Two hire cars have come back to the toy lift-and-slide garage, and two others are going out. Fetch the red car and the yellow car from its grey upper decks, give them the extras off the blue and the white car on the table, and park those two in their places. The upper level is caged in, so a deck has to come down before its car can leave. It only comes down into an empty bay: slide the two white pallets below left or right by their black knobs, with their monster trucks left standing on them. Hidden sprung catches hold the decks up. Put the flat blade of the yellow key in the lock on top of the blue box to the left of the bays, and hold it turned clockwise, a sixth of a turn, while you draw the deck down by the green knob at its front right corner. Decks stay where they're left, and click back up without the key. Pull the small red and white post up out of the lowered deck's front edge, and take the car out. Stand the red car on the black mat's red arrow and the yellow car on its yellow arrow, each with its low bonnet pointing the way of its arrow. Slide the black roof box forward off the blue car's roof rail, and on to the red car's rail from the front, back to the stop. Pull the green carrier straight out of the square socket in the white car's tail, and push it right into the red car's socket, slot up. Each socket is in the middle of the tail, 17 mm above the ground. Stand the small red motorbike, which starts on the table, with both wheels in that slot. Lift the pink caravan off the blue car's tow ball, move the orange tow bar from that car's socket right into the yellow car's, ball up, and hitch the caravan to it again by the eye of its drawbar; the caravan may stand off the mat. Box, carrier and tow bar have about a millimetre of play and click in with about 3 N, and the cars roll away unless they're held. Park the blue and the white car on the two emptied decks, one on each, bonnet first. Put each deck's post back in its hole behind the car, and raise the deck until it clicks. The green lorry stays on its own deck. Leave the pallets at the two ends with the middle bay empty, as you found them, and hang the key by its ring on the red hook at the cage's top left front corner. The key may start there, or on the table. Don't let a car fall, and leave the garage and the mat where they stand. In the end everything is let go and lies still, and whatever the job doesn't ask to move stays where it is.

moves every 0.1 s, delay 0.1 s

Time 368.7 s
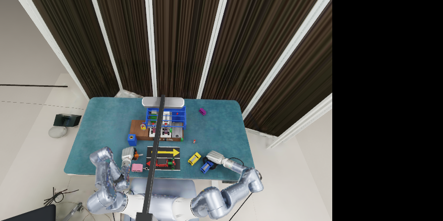C555 R573803346449571451431501572041e605713299 L446804365549587510481500598016e416719336

R500500500500499500511
hold
hold
hold
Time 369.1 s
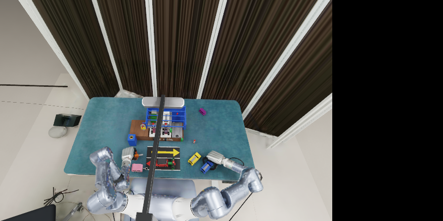C555 R574803346449571451431501572051e605714299 L446804365549587510481500598016e416719336

hold
R503489505500500500507
R508479509500500500507
R501476519501500500505
R490479526
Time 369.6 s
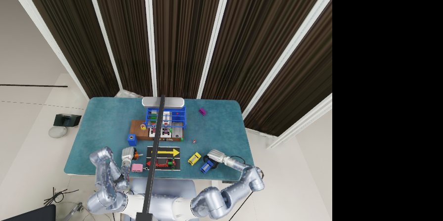C555 R575798348449570450430501572055e605711300 L446804365549587510481500598016e416719336

R489487519
R485495516
R479501516500501499500
R476500519
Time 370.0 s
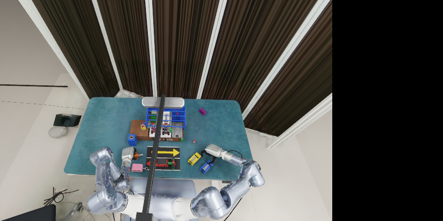C555 R569794356449570450430501572055e604706304 L446804365549587510481500598016e416719336

R482500514
R485503509
R486505505
R487505504
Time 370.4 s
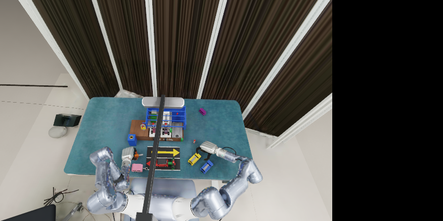C555 R562795361449571451431501572055e602705308 L446804365549587510481500598016e416719336

R490504504
R491503503501501500500
R492503503
R493502502
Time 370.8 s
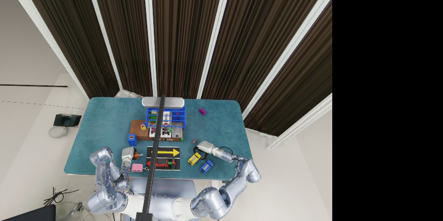C555 R558797362449571451431500572055e601706309 L446804365549587510481500598016e416719336

R494503503
R493502503
R496501502
hold
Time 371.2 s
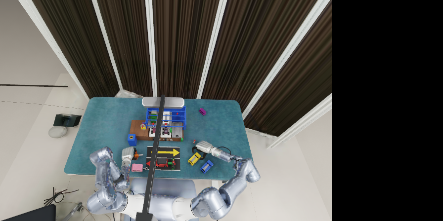C555 R556798363449571451431500573056e601707309 L446804365549587510481500598016e416719336

hold
hold
R497505498
R495511495
R494512493
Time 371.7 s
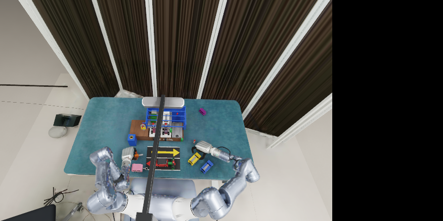C555 R555799363449572452431500572056e601708309 L446804365549587510481500598016e416719336

R496510494
R498506497
R499504498
R501502499499501500468
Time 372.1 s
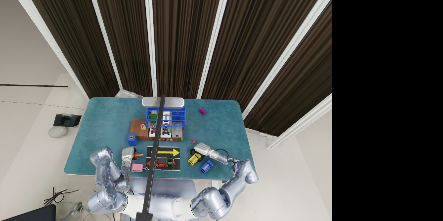C555 R553802361449571451431500572056e600711309 L446804365549587510481500598016e416719336

R501501500499501500468
R501501500500501500489
R501501500500500500492
R501501499500500500492
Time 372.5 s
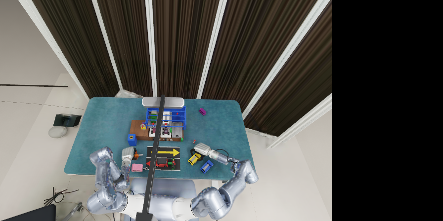C555 R553802361449571452432500573040e600711308 L446804365549587510481500598016e416719336

R501501499500500500492
R501498499
R501495499
R501485499
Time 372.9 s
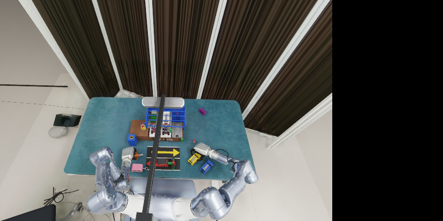C555 R553802361448571452431500573040e600710308 L446804365549587510481500598016e416719336

R502478500
R501483502
R501494502
hold
